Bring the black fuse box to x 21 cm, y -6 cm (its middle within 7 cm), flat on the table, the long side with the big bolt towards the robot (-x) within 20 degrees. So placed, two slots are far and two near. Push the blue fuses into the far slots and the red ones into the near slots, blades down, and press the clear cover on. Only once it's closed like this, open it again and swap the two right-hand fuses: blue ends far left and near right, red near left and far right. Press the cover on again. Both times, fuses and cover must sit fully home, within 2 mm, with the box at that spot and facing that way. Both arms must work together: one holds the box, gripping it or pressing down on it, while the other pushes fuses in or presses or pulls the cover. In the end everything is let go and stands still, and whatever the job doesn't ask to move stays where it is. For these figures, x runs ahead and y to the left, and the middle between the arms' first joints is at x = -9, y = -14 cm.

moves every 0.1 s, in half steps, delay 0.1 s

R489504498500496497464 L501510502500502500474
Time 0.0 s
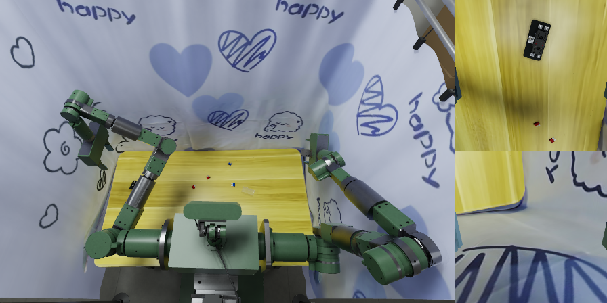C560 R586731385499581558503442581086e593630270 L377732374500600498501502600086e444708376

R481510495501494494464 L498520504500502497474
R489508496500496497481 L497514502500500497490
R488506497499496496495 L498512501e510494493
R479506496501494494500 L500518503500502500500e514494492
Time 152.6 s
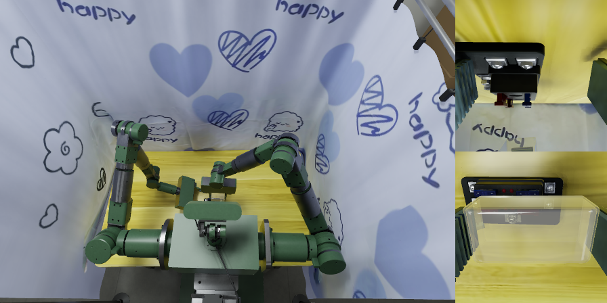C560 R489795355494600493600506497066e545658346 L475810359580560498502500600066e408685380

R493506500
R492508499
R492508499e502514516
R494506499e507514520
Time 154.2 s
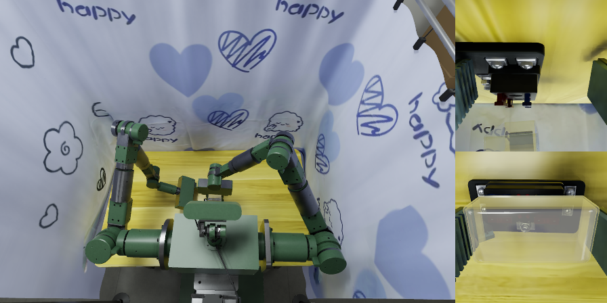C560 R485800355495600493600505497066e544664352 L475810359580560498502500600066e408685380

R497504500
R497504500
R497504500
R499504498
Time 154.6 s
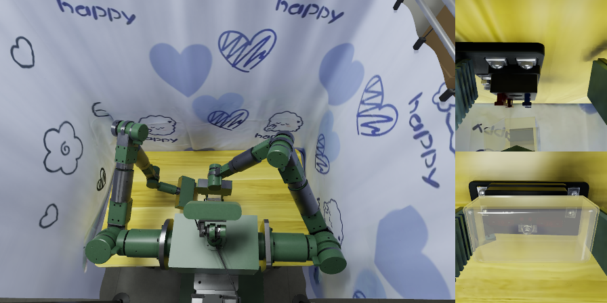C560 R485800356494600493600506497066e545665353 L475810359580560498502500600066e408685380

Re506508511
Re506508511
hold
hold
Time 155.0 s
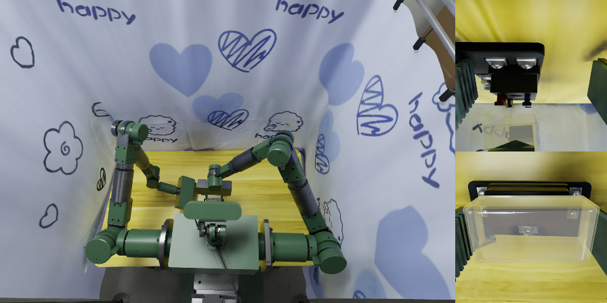C560 R484801355494600493600506497066e545666355 L475810359580560498502500600066e408685380

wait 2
R498504504
R496508505
R497506502
R498506501
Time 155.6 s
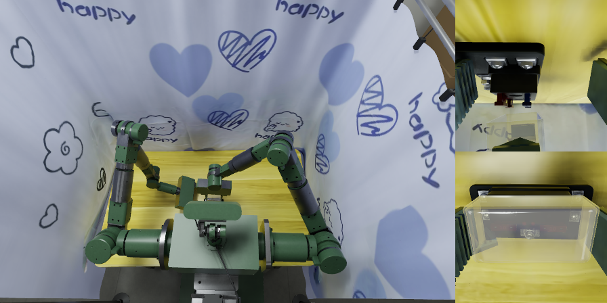C560 R484802356494600493600506497066e545667355 L475810359580560498502500600066e408685380

R500508500
R500508500e507514515
R500508500e509514518
R500508497
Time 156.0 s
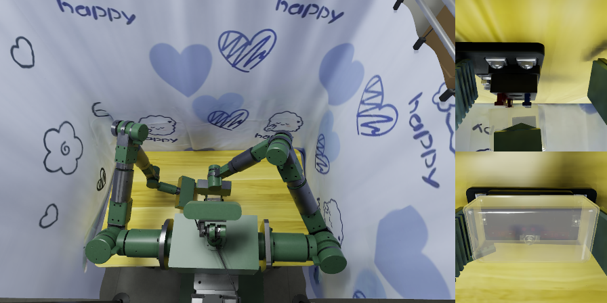C560 R484803356494600493600505497066e544669357 L475810359580560498502500600066e408685380

R500506500
R500504500
hold
R498502497e506510511
Re507512512
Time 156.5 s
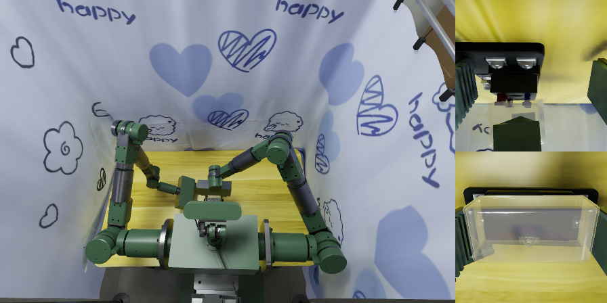C560 R484804356494600493600505497066e545670358 L475810359580560498502500600066e408685380

R499502498
R497502500
R498502497
R499504498502500499490
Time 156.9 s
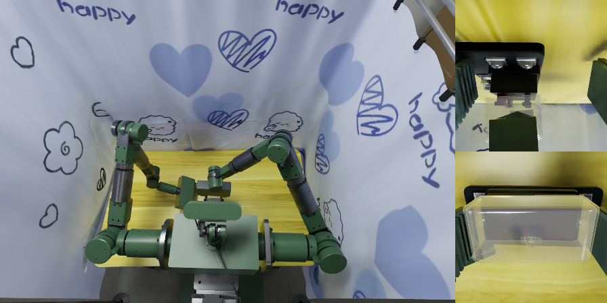C560 R483805356494600493600506497066e545671359 L475810359580560498502500600066e408685380

R499504498503500498490
R500504500505500496490e494508502
R500506500505500496490e496510505
hold
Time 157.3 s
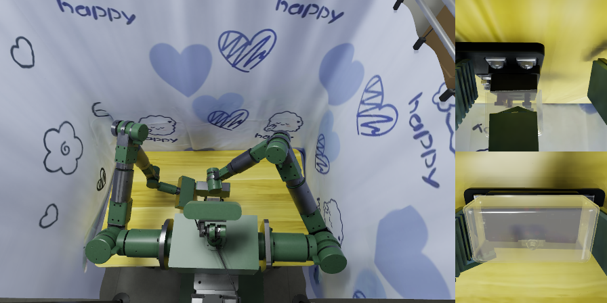C560 R483806356496600496600504497066e544672358 L475810359580560498502500600066e408685380

R500502500503498498490
R501504502505500496490
R501504502506500495490
Re499508506
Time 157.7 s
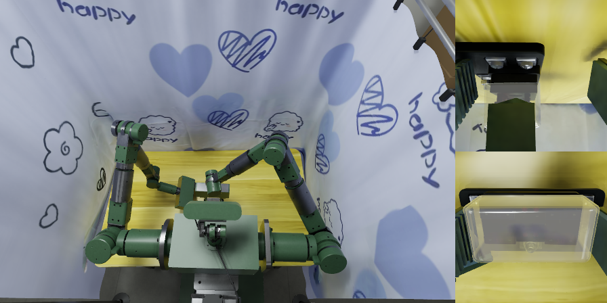C560 R483807356499600499600501497066e542672358 L475810359580560498502500600066e408685380

Re508510514
hold
hold
hold
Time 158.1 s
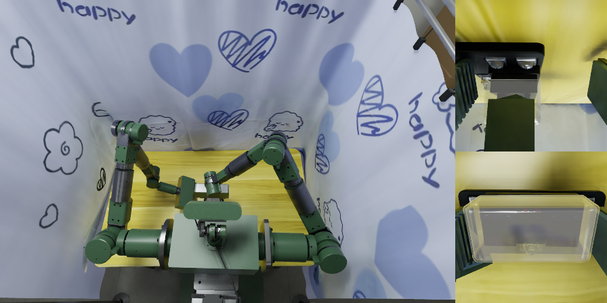C560 R483807355499600500600501498066e542673358 L475810359580560498502500600066e408685380

R500504500
R500504500
R500504500
R500504500e507512512
R500504500e507514515
hold
R500502500500500500514
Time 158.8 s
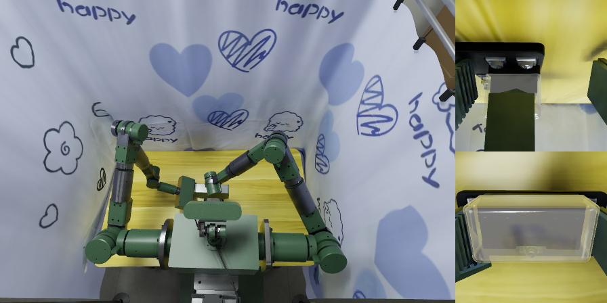C560 R483808355499600500600501498066e542675360 L475810359580560498502500600066e408685380

R500500500502500499512
hold
hold
hold
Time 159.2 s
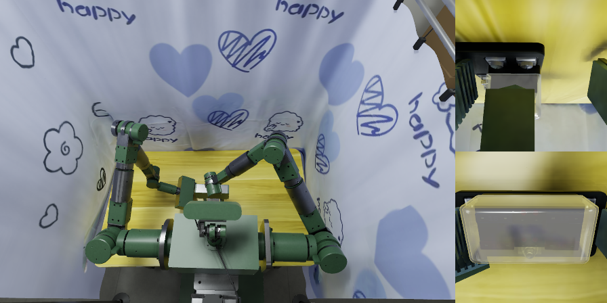C560 R483808355500600500600500498078e542675360 L475810359580560498502500600066e408685380

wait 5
R500500500500500500476
R500500500500500500476
R500500500500500500489
R500500500500500500489
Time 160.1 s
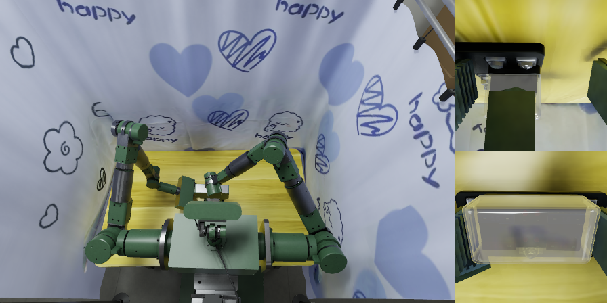C560 R483808355500600500600500498066e542675360 L475810359580560498502500600066e408685380

R500500500500500500489
R500494500
R500488500
R500482500
R500480500
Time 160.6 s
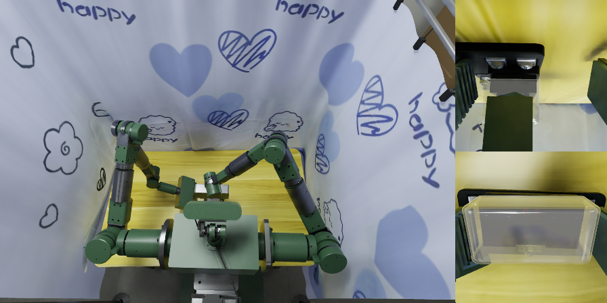C560 R483807355500600500600500498066e542674359 L475810359580560498502500600066e408685380

R498476501e516494505
R498472501e518492504
R498482501
R500496500
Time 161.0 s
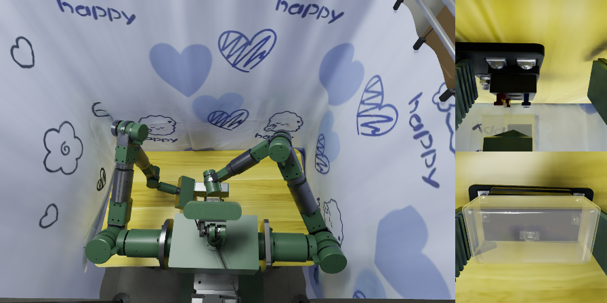C560 R483802355500600500600500498066e545672360 L475810359580560498502500600066e408685380

hold
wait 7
R513500500
R524500499
R527498499
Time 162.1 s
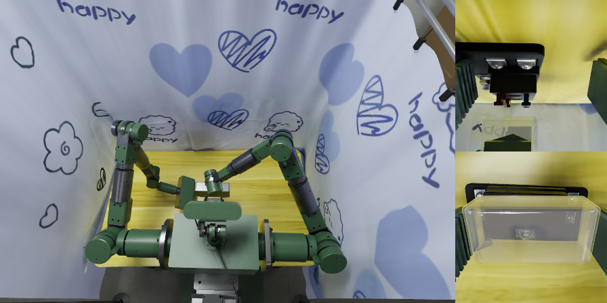C560 R486801355500600500600500498066e547671360 L475810359580560498502500600066e408685380

R526498501
R526500501
R527500499
R527500499
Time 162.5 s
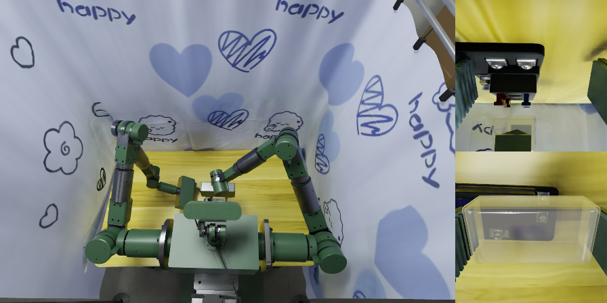C560 R491801355500600500600500498066e550669360 L475810359580560498502500600066e408685380

R527500499
R527498499e513482490
R518498501e504484489
R518502501
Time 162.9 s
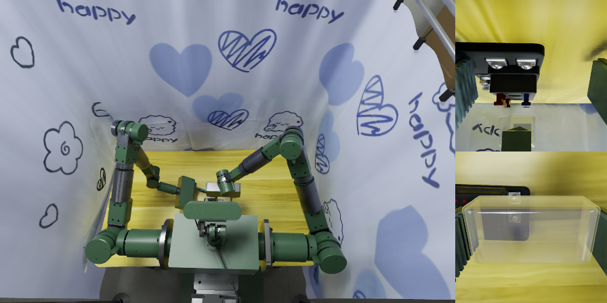C560 R497801355500600500600500498066e553666359 L475810359580560498502500600066e408685380

R524506499
R526506501
R526506501
R527506499
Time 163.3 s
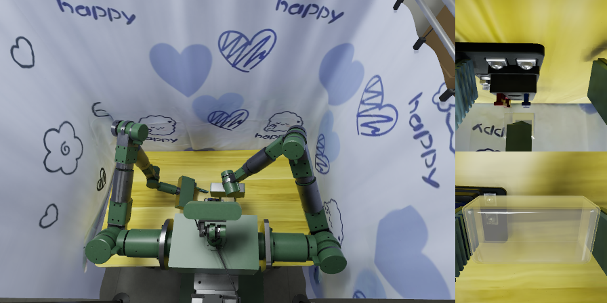C560 R503802355500600500600500498066e556665359 L475810359580560498502500600066e408685380

R527506499
R516502501
R516506501
R520514500
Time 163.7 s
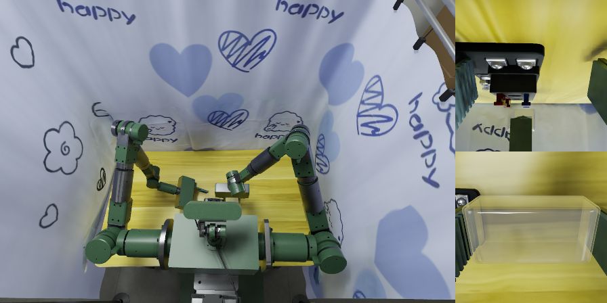C560 R507804355500600500600500498066e558664359 L475810359580560498502500600066e408685380

R522516499
R522516499
R520516500
R513518500
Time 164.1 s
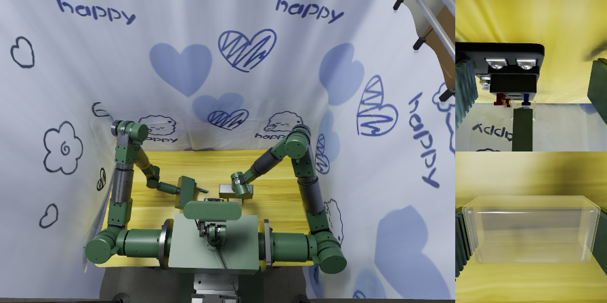C560 R512807355500600501600500498066e557664359 L475810359580560498502500600066e408685380

R506522498
R502516499
R502510499
R500504500500500500514e508510511
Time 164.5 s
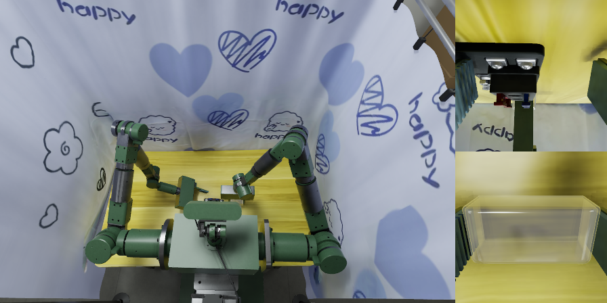C560 R512810355500600501600500498066e556665359 L475810359580560498502500600066e408685380

R500502500500500500513e511508512
hold
hold
hold
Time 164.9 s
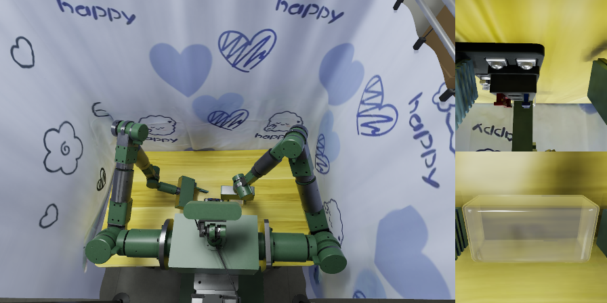C560 R513810355500600500600500498079e557666360 L475810359580560498502500600066e408685380

hold
R500490500
R498482501
R494478499
R490474500
R488474501
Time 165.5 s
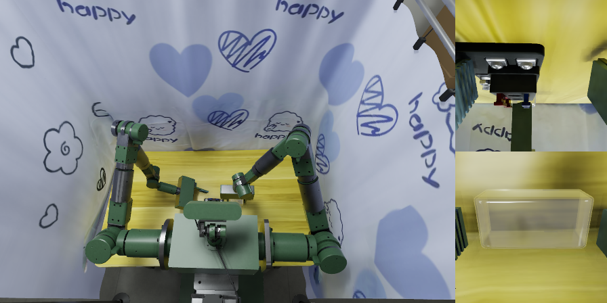C560 R512806355500600500600500498079e559665360 L475810359580560498502500600066e408685380

R493484500
R487492500
R477494500
R473494501
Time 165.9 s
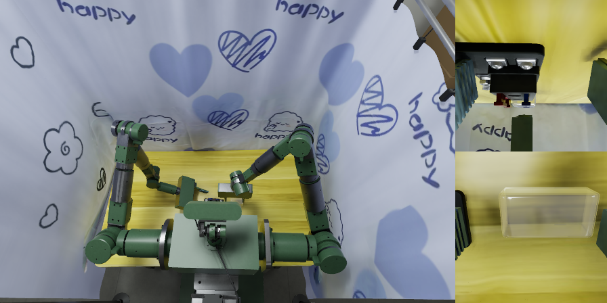C560 R508803355500600500600500497079e560664360 L475810359580560498502500600066e408685380

R473494501
R474496499
R482498499
R482498499e483498491
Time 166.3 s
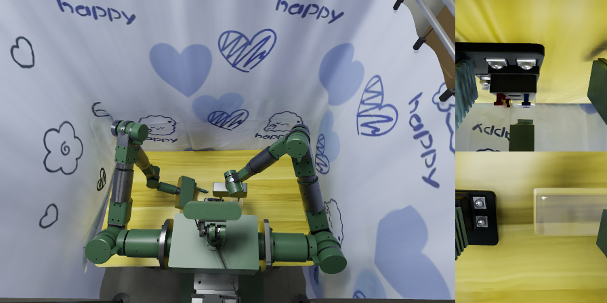C560 R503802355500600501600500497079e557665360 L475810359580560498502500600066e408685380

R477498500e480498490
R477498500
R480498500
R483498501
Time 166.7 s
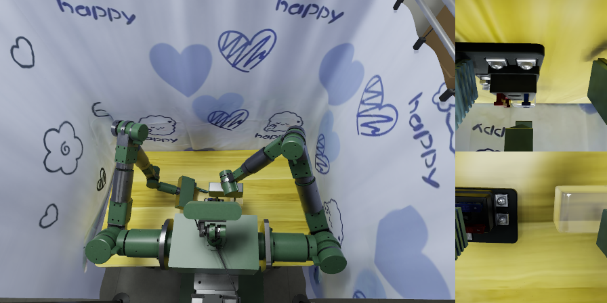C560 R499801355500600500600500497079e554665359 L475810359580560498502500600066e408685380

R484498499
R484500499
R487500500
R492500499
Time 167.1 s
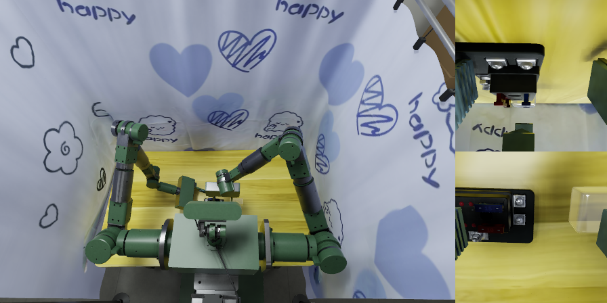C560 R495801355500600501600500497079e552666358 L475810359580560498502500600066e408685380

R493502500
R492502499
R492502499
R490502500
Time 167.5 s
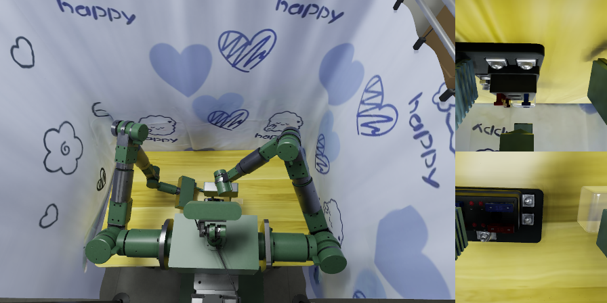C560 R493801355500600501600500498079e551667358 L475810359580560498502500600066e408685380

R492502499
R494502499
R496502501
R494502499
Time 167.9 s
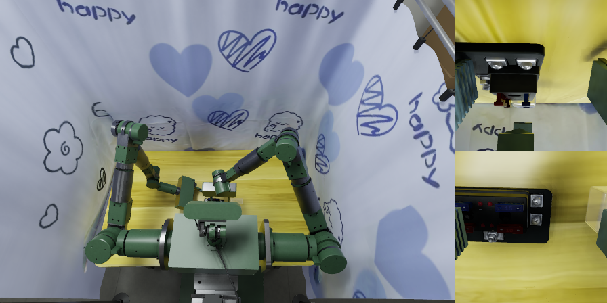C560 R492802355500600501600500498079e549668358 L475810359580560498502500600066e408685380

R494502499
R496502501
R496502501
R494500499
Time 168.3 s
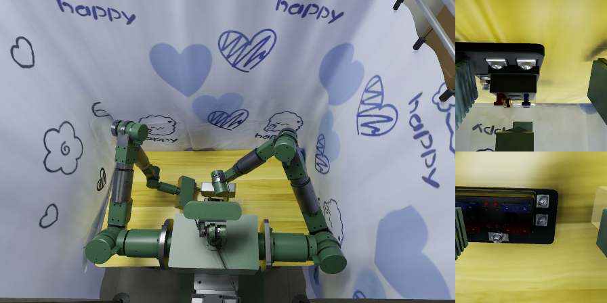C560 R491802355500600501600500498079e549668358 L475810359580560498502500600066e408685380

hold
R497502500500500500460
R497504500500500500460
R496502501500500500470
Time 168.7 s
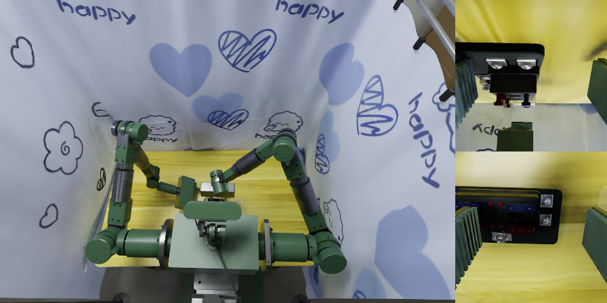C560 R490802355500600500600500498053e548669358 L475810359580560498502500600066e408685380

R496502501500500500487
R496502501500500500494
R497502500
hold
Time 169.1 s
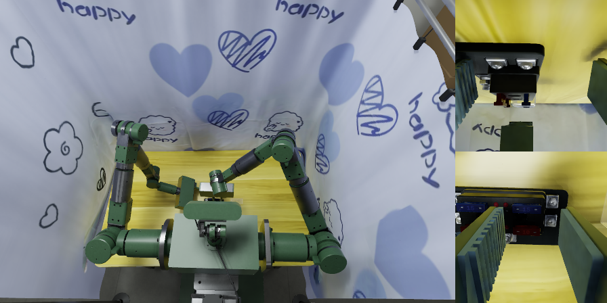C560 R489803355499600500600501497032e547669359 L475810359580560498502500600066e408685380

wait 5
R497508500500502500500
R496514498500504500500
R498516497
R498516497500502500500
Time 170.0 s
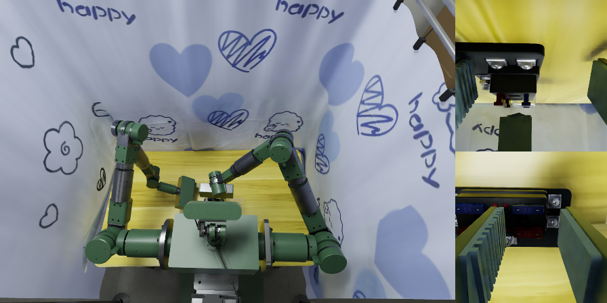C560 R488805355500600500600500496032e546671359 L475810359580560498502500600066e408685380

R499514498
R500512500e503516513
R500506500500500500477e505514514
R500502497499500498477
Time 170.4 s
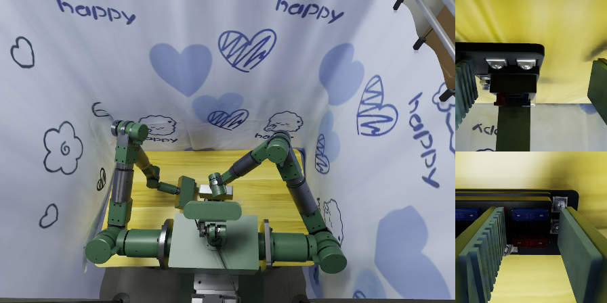C560 R488808354500600500600500495018e544673359 L475810359580560498502500600066e408685380

R500500500500500500492
R500500500500500500492
R500500500500500500492
R498498501
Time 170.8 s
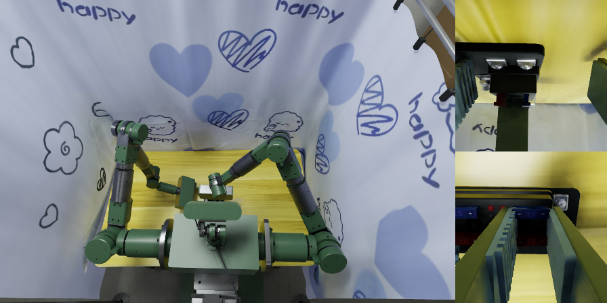C560 R488808354500600500600500495018e545673360 L475810359580560498502500600066e408685380

R498494501
R500492500
R500490500
R500488500
R501488502
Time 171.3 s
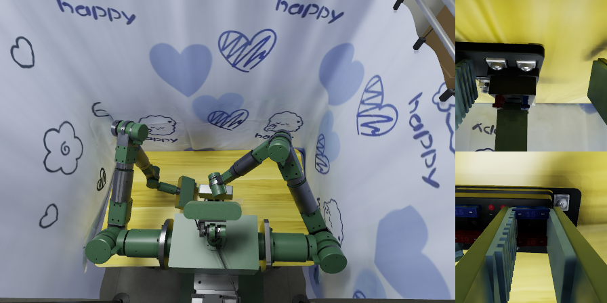C560 R488806354500600500600500495018e546672360 L475810359580560498502500600066e408685380

R501486502
R500484503 L497504500
R506480501
R509476498
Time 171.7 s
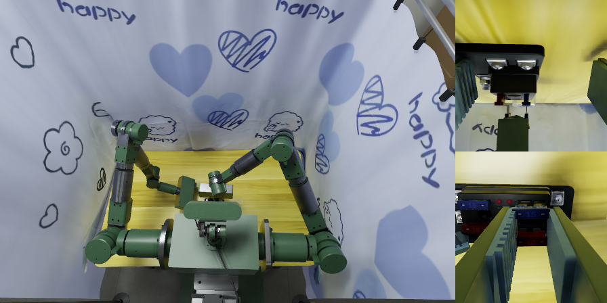C560 R488802354500600500600500495018e548670360 L475810359580560498502500600066e408686380

R514476499
R518480501
R516484501
R506492501500532500490
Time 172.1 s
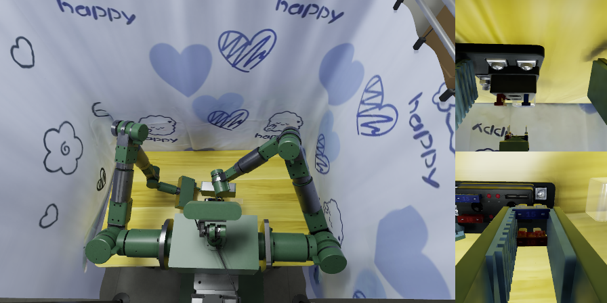C560 R492798354500600500600500495018e551666358 L475810359580560498502500600066e408686380

R500498500500564500490
R500500500500580500490e467466450
R501500502500590500490e462466444
R501498502502592499490
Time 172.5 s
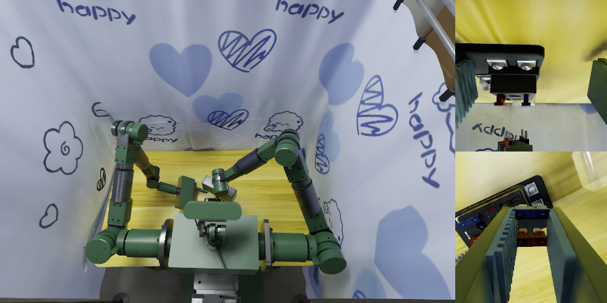C560 R492798354500600499584500446018e548662352 L475810359580560498502500600066e408686380

R501498502502592499490
R500500503500592500490
R500500503500592500490
R501500502502592499490
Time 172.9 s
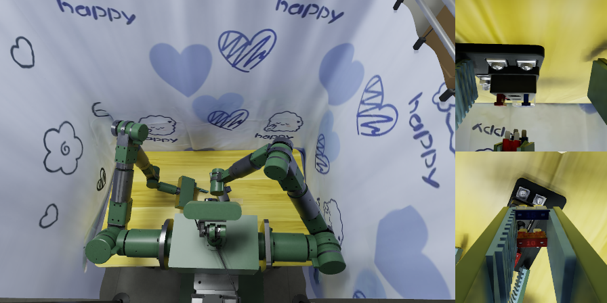C560 R492798355500600499526499403018e540657342 L475810359580560498502500600066e408686380

R500500500502592499490e498498497
R499500498500592500490
R500500500500592500490
R500500500500590500490
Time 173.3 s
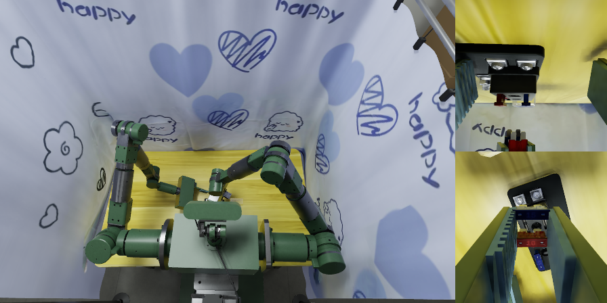C560 R492798355500600499445499416018e538656339 L475810359580560498502500600066e408686380

R500500500500590500490
R500500500500592500490
R500500500500592500490
R500498500500580500490
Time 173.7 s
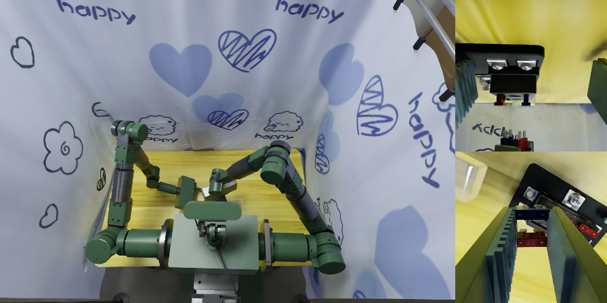C560 R492798355500600499403499474018e538657339 L475810359580560498502500600066e408686380

R500498500500570500490
R497504502500538500490
R494508502
R494508499
